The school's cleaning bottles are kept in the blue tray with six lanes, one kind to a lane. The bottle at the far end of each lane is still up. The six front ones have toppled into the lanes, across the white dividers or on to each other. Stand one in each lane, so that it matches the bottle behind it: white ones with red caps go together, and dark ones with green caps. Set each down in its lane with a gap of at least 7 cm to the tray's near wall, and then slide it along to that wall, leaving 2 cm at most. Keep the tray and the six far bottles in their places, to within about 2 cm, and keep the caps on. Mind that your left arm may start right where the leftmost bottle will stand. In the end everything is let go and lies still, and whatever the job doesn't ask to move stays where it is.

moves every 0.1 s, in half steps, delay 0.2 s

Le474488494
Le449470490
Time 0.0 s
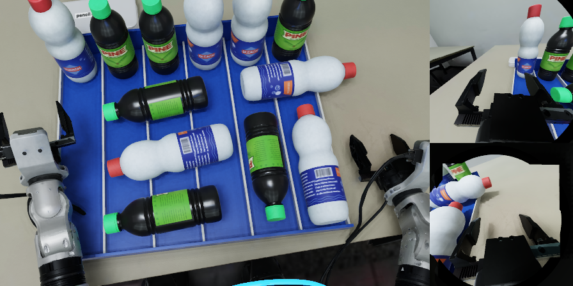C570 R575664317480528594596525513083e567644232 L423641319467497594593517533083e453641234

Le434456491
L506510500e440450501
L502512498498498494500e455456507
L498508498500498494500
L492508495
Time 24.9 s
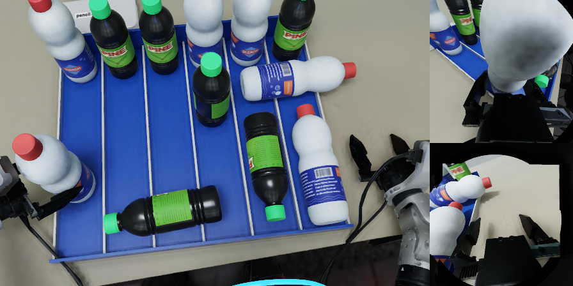C570 R575664317480528594596525513083e568644232 L442646294571540558564498423067e432621227

R494486502496490494500 L511506459
R480466502491476487500 L514506445e490478449
R468452504487466483500 L517504439e492474445
R446434502480452476500 L519506435
R430428497474446474500 L521504435500504496490
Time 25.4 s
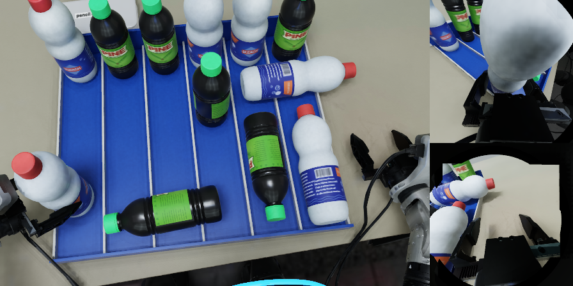C570 R574660318474532591596520521083e571641234 L442647287570542558564499423067e431619220

R411436489468442468500 L514504443
R397452482467444465500 L512504447
R388470473469444460500 L511504461
R380490465467444459500 L508502473
R379502457469444458500 L507502485
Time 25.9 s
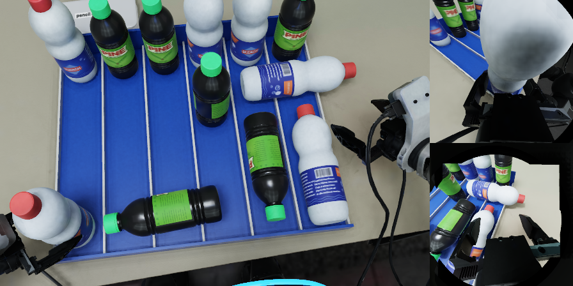C570 R553642318450558564579501561083e578626248 L444647273571541557563499422067e431614209

R381506455473444456500 L505504490
R386514449476446452500 L504502494500500498517
R388518447478446452500 L504500494498500498517
R392518444478446452500 L504502494498500498514
R396518442480448452500 L503514488492500497500
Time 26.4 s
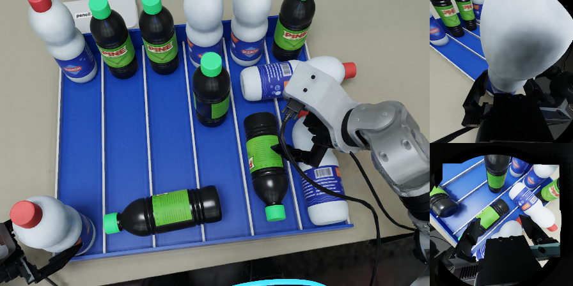C570 R526639310449580532546493589083e571613263 L445645273571540557562501422074e431613207

R401518436482452448500 L490512477492498497500
R401514432484454447500 L477506466490498497500
R407510429490460447500 L459492455492498497500
R407506427494462449500 L450482450492498497500
R429504436499474458500 L451480452494496500500
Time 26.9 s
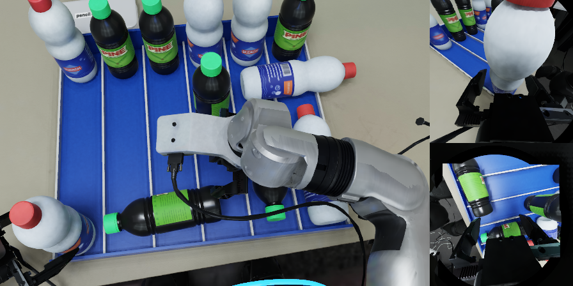C570 R496641291479598501494498600083e543599274 L442642270572539557561501421082e431611206

R442502449502482468500 L457484457494496500500
R473500480501498484500 L476496470492498497500e498482494
R490496499502502494500 L487506481492498497500e498486498
R499494510 L497516486490496497500
R495492508 L499520484490496497500
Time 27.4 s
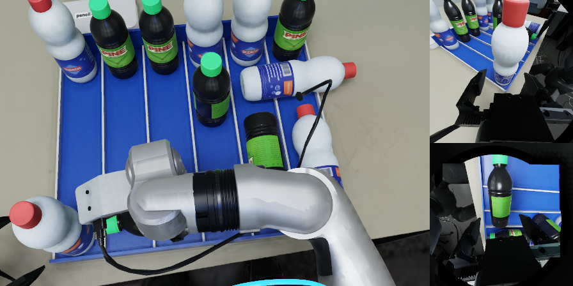C570 R485643280502600499478502598083e521592269 L435636265572539557561503421082e431608205

R496492506 L499520484490496497500
R496492506 L499520486490496497500
R496496504 L499516488492498497500
R496496504 L499512492494498500500
R498496504 L498508494
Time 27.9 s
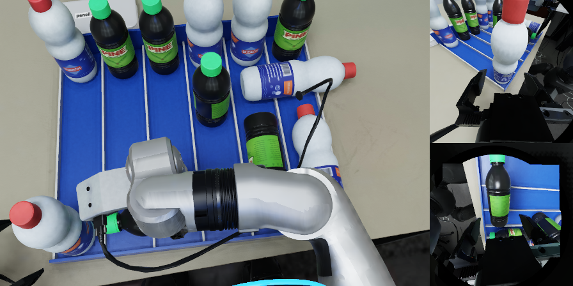C570 R485643280502600499478501598083e521592269 L435637264572539557562500421082e431607205

L500506496
L498502500
hold
hold
hold
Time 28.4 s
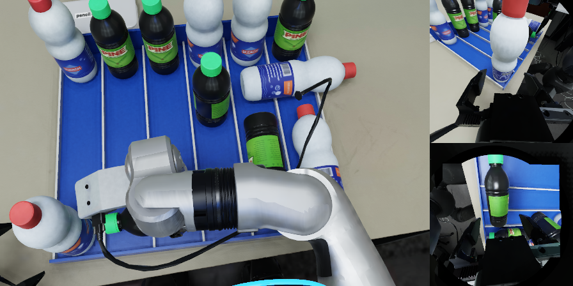C570 R485642281502600500479501598083e521593269 L435638263572540557562499422082e431607204

R500518498
R498538498
R498558498
R496566498
R496564500
R496560500
R498546504
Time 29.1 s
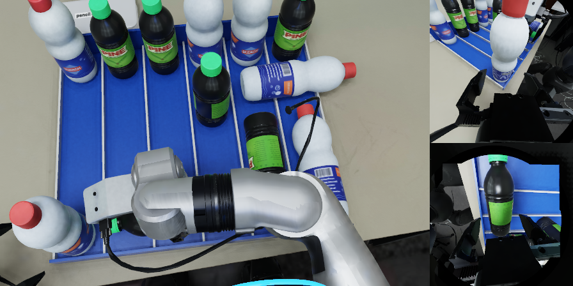C570 R485654279501600498479502598083e521600269 L435638263572540557562499422082e431607204

R498536502
R500522502
R500516500
R500510500500498500460
R500506498500498500460
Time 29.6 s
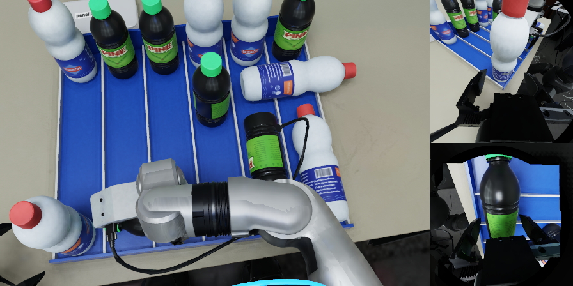C570 R484661280501600499480501598083e520606269 L435638263572540557562499422082e431607204

R500504498500498500460
R500504498500498498460
R500504498500500498460
R500504498500498500460
R502488498
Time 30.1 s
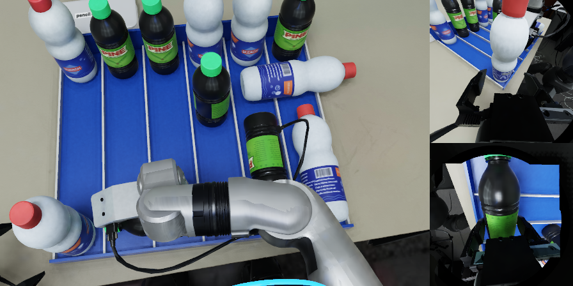C570 R484661280501600499480501598062e521606269 L435638263572540557562499422082e431607204

R504474498
R506446506497498508490
R503424514497498518490e535442517
R492420529495492540490e564456525
R477426532493486560490
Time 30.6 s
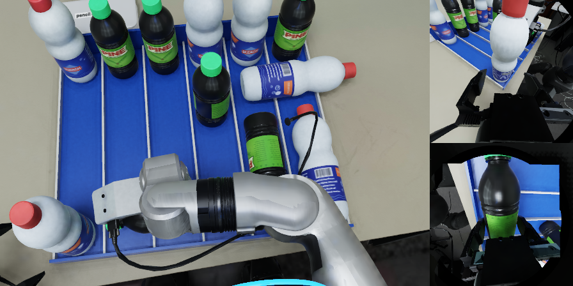C570 R486656282499600500480500598062e523604270 L435638263572540557562499422082e431607204

R458444529499482572490
R448450530504484577490
R436456523508488579490
R434454529512494579490
R430452527512502579490
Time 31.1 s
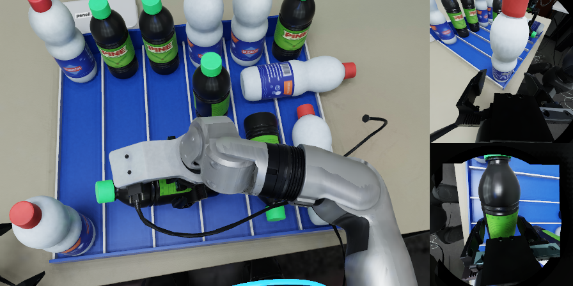C570 R482647289459591495477495597062e539605274 L435638263572540557562499422082e431607204

R430450525512506581490
R432452521510514579490
R435452517508518579490
R439450513504524579490
R445452512500528576490
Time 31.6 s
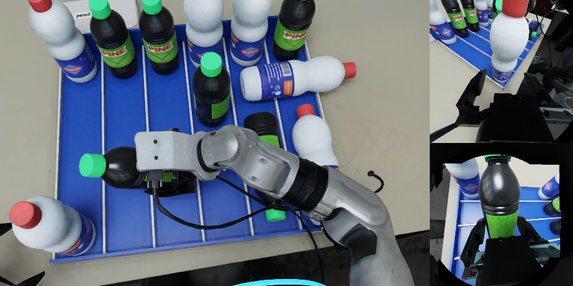C570 R470646295419559503492484598062e546622270 L435638263572540557562499422082e431607204

R453456510495530572490
R459458509493532568490
R467460506494526556490
R476460502496522548490
R484458501502510532490
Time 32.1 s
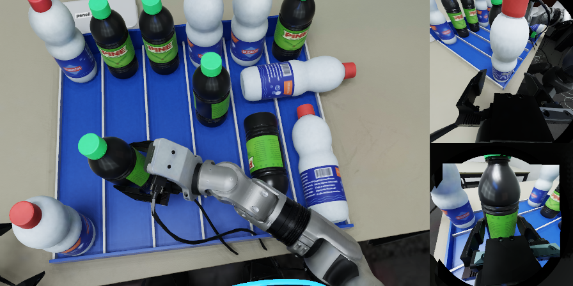C570 R461646297405519523522495597062e543638260 L435638263572541557562499422082e431607204

R488458497504502522490
R490458495507498515490
R488460493507496513490
R489458491507496513490
R489458491507496513490
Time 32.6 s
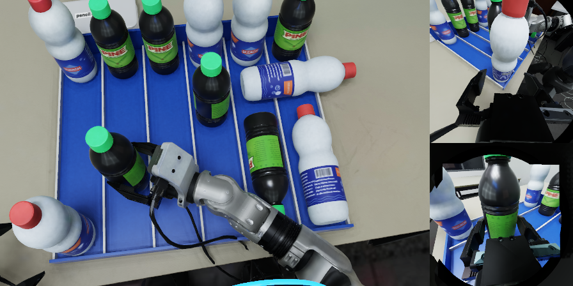C570 R460646298405509531532501595062e540641255 L435638263572541557562499422082e431607204

R491464491505496512490
R494476494503496508490
R496488498
R498496498
hold
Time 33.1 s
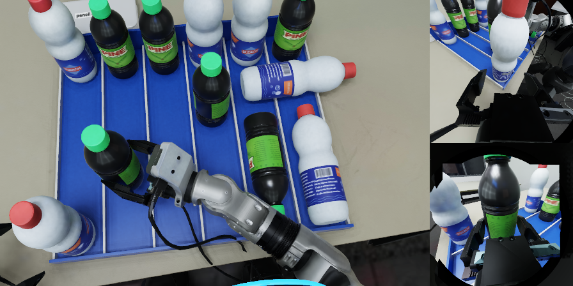C570 R459641297405503530530500595062e540641256 L435638263572541557562499422082e431607204

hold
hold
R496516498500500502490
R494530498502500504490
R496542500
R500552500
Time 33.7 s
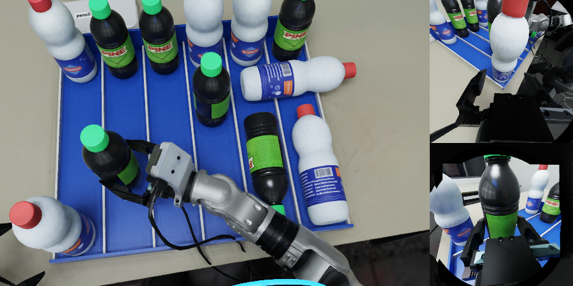C570 R458641297404499530530501596063e539641255 L435638263572541557562499422082e431607204

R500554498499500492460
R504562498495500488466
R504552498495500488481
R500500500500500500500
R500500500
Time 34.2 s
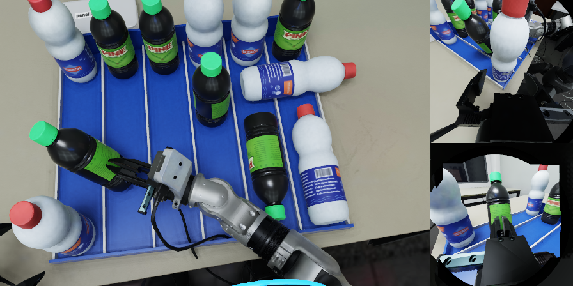C570 R458644297405494530530499595000e536641254 L435638263572541557562499422082e431607204

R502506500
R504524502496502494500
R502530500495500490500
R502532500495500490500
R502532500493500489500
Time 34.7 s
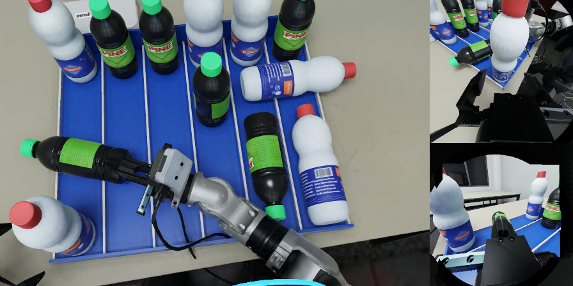C570 R457640297405489529529498596000e536641254 L435638263572541557562499422082e431607204

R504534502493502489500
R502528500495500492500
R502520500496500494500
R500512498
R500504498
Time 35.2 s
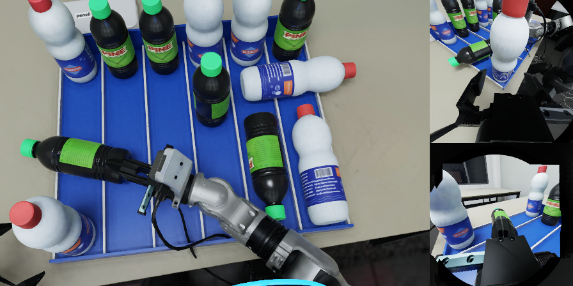C570 R458644297405493530530499595000e536641254 L435638263572541557562499422082e431607204

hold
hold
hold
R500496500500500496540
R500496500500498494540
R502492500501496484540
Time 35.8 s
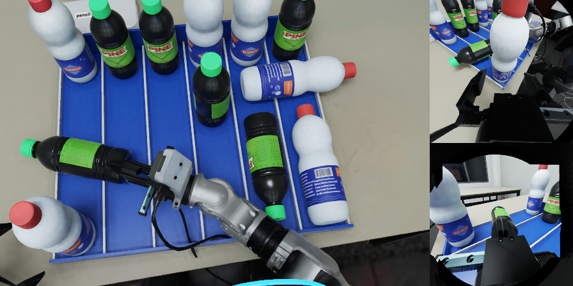C570 R458644297404495529529499596010e537641255 L435638263572541557562499422082e431607204

R504490504502496476540
R508488503499496462539
R510492503496496454524
R514504501492498443508
R518516499491502437500
